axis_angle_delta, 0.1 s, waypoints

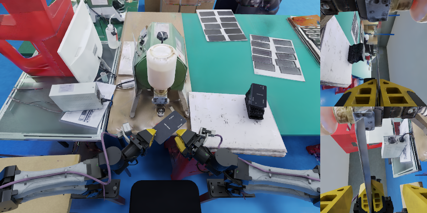R 150 -49 255, 67 74 -1, -2 0 -100, 57. L 161 51 267, 72 -70 3, -2 2 100, 2. Camera -115 40 868, 55 -3 -84, -1 -100 2

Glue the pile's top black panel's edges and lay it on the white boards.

right position: 0.1 -0.2 -0.4; rotation: -0.45 -0.28 -0.85 1.1; gripper: 5.6
left position: 0.6 0.4 -1.6; rotation: 0.62 0.51 0.60 3.4; gripper: 0.0
